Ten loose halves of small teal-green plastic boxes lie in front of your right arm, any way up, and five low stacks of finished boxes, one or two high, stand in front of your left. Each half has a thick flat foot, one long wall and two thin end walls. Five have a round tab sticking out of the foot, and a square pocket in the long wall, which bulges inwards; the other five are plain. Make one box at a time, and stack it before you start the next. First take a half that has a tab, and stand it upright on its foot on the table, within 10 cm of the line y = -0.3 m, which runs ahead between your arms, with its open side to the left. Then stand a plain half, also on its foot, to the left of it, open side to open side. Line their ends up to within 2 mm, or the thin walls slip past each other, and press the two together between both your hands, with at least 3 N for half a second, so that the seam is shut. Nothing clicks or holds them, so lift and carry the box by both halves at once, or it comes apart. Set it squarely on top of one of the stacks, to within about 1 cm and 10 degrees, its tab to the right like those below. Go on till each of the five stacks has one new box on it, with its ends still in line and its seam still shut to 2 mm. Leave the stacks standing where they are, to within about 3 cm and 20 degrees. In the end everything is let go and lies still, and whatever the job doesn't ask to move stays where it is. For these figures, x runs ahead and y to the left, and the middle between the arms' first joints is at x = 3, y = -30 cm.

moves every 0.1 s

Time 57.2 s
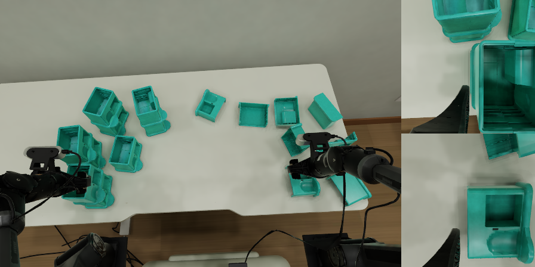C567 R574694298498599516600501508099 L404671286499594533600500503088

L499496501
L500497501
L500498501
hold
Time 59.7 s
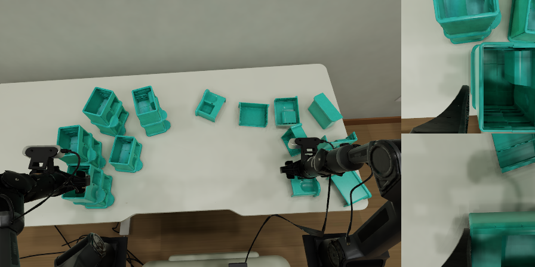C567 R574712303498599517600501505080 L404670286499594534600500503088

R499499499 L509500501502501501460
R499498499 L518500503504502501460
R499494499 L536501504509504501460
R499491498 L549503504513506500476
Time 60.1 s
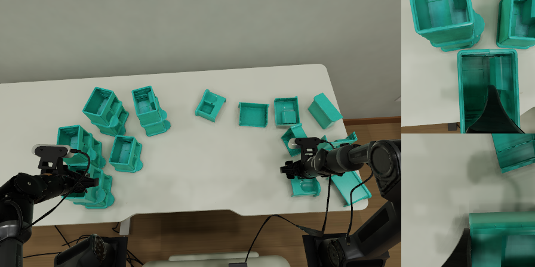C567 R574711303498598518600501506080 L412669288500592540600501498037

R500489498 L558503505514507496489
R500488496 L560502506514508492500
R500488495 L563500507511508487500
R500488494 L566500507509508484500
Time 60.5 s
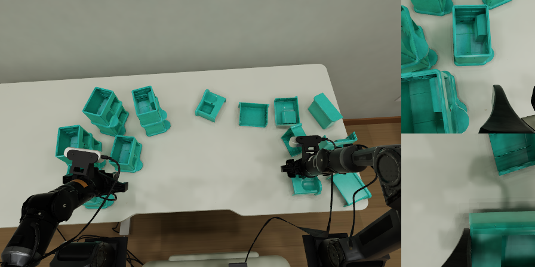C567 R574708303497598519600501507072 L433669290513585551599494485031

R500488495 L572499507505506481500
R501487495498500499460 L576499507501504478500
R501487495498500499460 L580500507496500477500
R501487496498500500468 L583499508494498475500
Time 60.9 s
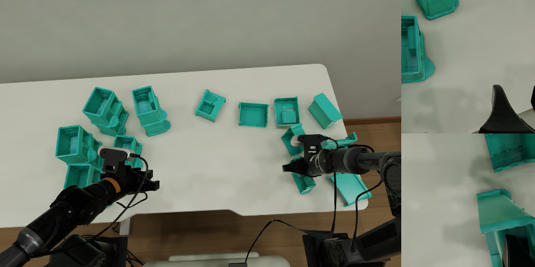C567 R574705302498598518600501506008 L458669291534580549594471481031

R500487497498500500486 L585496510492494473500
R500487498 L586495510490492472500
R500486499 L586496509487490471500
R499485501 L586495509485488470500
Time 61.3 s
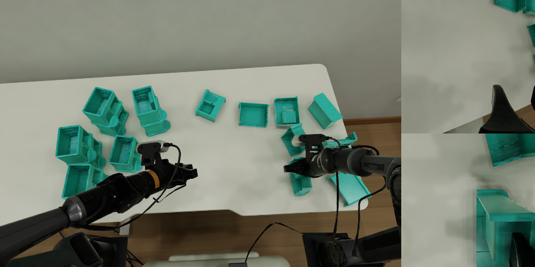C567 R574702301498599516600501507003 L486669294552574543583445494031

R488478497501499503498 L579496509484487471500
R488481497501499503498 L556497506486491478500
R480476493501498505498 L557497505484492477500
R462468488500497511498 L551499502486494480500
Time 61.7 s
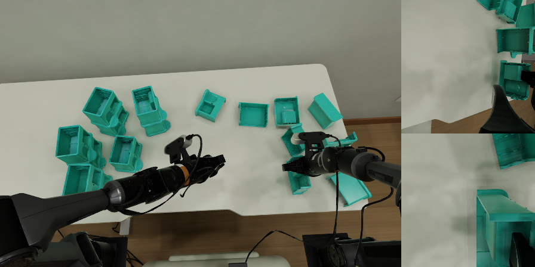C567 R570695301494598520600505508003 L506669296565566539566426515031

R443459483499495517498 L548499501487495481500
R429462492493495523498 L529498500493498488500
R422465506488496526498 L514498501496499493500
R422475528485498527498 L506499500
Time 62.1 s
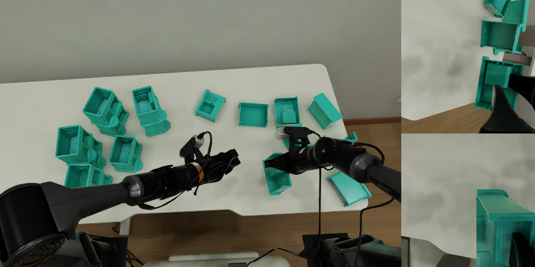C567 R548684300470595512595529510003 L515669296571561536555421526031

R425486539482500527498 L504500500
R441494536484500523498 L503500501
R455497529488499519498 L503499501
R473496514492499512498 L502499501
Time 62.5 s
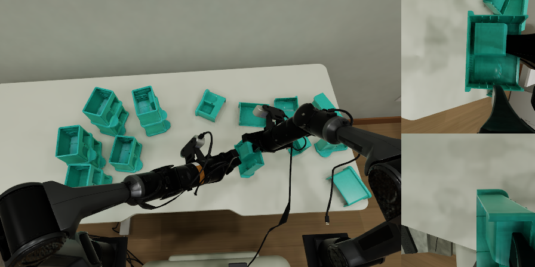C567 R530684313450586498586550503003 L516669296572560535554420525031

R486495506496499506498
R494493500498499503498
R496493499
R497494499
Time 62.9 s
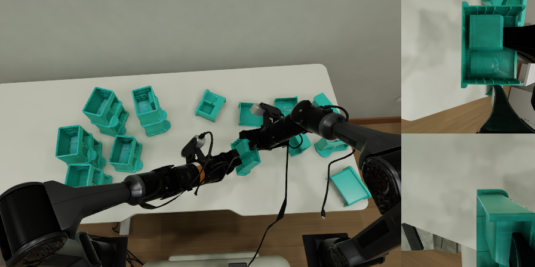C567 R529684313448585497585552502003 L516669296572559535554420525031

R497494499
R497494500
R498496500
R499498500
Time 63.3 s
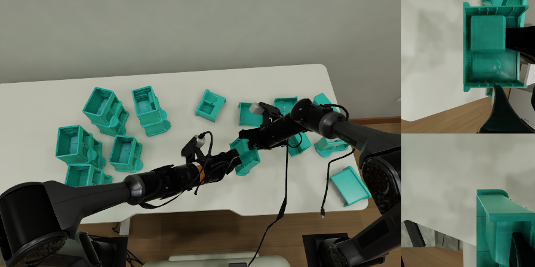C567 R528683313447584495584554502003 L516669297572560535554420525031

hold
hold
L500506502499502501500
L501511504498503501500
L503518506496505501500
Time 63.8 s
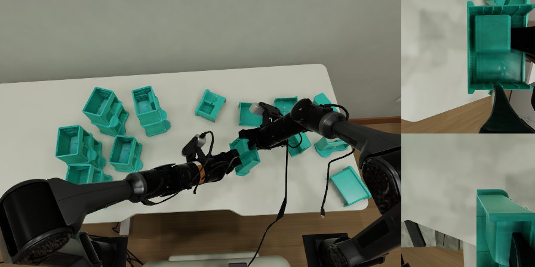C567 R528683313446584495584554502003 L516671297572561533556421525031

L505523508496507501500
L511523508496506501500
L516521507497504501500
L516514505
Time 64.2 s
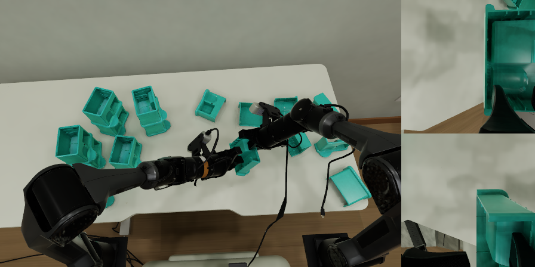C567 R528683313446584495584554502003 L519679300573563527558422525031

L513508503
L508504501500500499489
L506501500500500499489
L504500499500500499475
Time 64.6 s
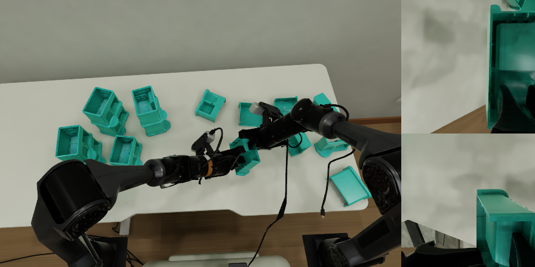C567 R528683313446584495584554502003 L521681302573563526558423525014

L503499499500501500479
L502499498500501500493
L502499498
L501500498
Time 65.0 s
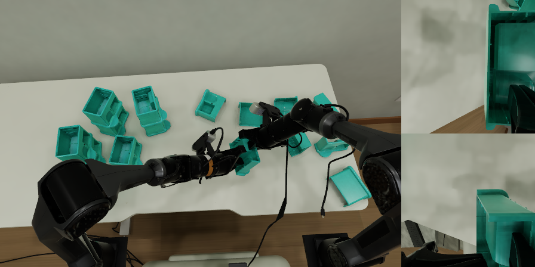C567 R528683313446584495584554502003 L522681302573563526558422525000

hold
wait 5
L494496499501500500500
L489491497502500500500
R498500500500499499498 L472485495504498501530
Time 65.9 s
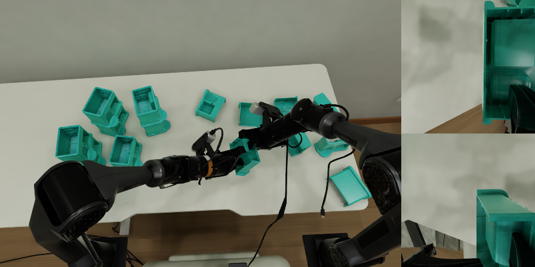C567 R528683313446584495584554502003 L521679301574562526558422524005

R497501500499499498498 L456481493505495503530
R485507502498497489498 L439482495505490505520
R474513503497495481498 L428484498504486507500
R463520505500497472498 L422487499504483507500
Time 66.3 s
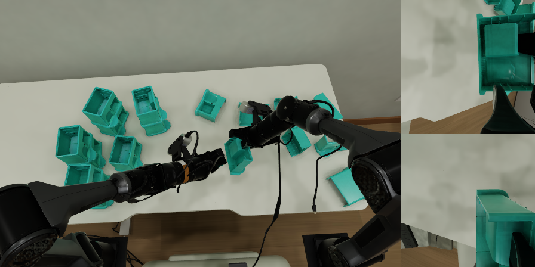C567 R521684314457590493590543503003 L503671298569563537558422524029

R459525507504499467498 L420488499504482507500
R457526509512504467498 L420489498504481505500
R457525511518508470498 L421489497504480504500
R465525510519508478498 L436493496503483502500
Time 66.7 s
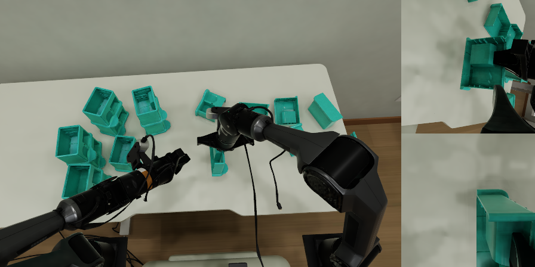C567 R506692316490599505599510503003 L478665298557562554555423531029

R472525510517508485498 L450497495502486502500
R485522508511504491498 L470501496501491501500
R494518507507502496498 L484503497500495502500
R497511506504500499498 L492504498
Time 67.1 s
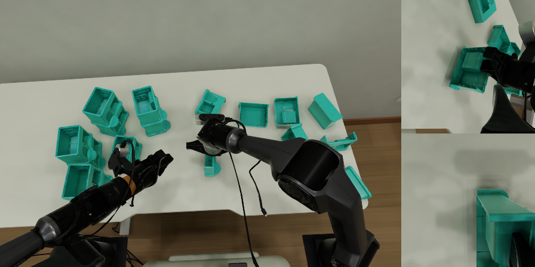C567 R502699317501599515600499497003 L470664297552561560552422534029

R497506505503499500498 L494505498
R498504503 L495505498
R498503502 L495504498
R498504502 L496504498
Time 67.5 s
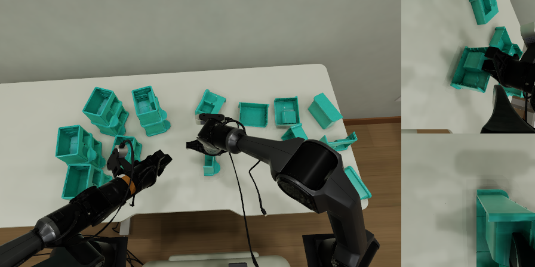C567 R502699317501599516600499497003 L469664297551562560553423535029

R498503502 L498503499
R498503502
R498501501
hold
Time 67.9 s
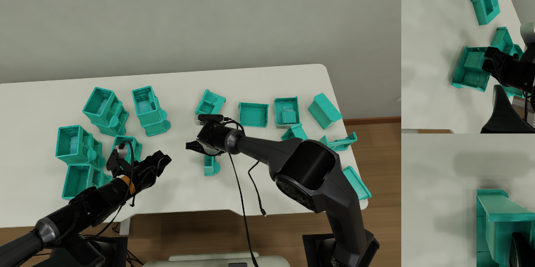C567 R502700317502599517600499498003 L469664297550562560553423535029

hold
hold
hold
R500504500
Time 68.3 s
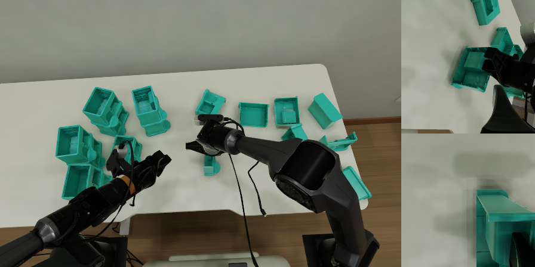C567 R501700317502598517600499499003 L468664297550562560553423535029

R501508500500500501498
R501512500
R503514498500501501498
R505512497
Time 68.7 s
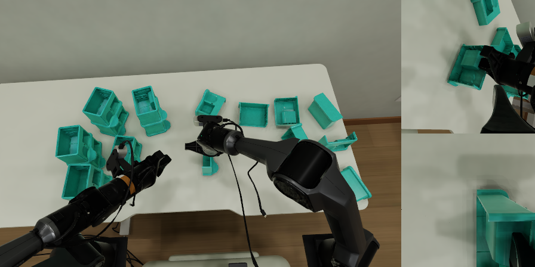C567 R500703318499598518600501499003 L468664297550562560553423535029

R506508497
R505504498
R505503498
R505503498499500499516
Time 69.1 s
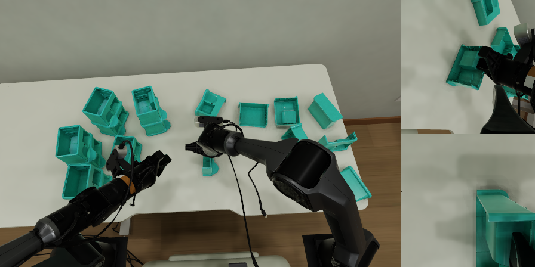C567 R500704318499598519600501498004 L468664297550562560553423535029

R505502498499500499516
R505496497499500499511
R504489497
R503478496
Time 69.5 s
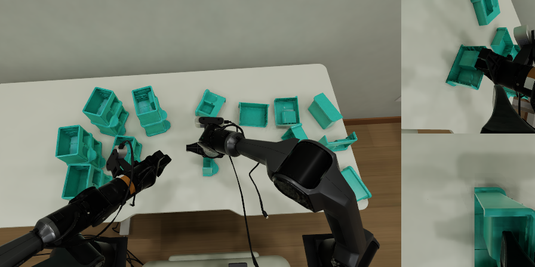C567 R501703317499598519600501498017 L468664297550562560553423535029

R502469495
R502470493
R501474491
R500483492
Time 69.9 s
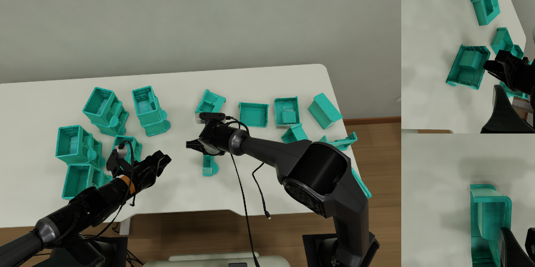C567 R502695317500598519600501498017 L468664297550562560553423536029

R499489494
R499494496
R499495496
R498495497
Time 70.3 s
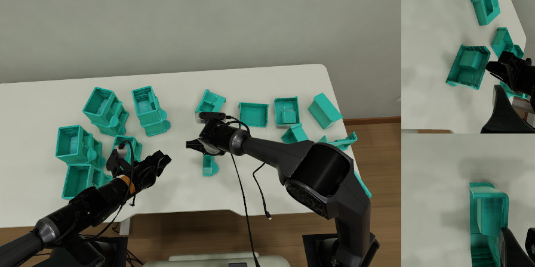C567 R502694316500598519600501498017 L468665297550562560553423536029

R498495497
R498496497
R498496499
R498497501
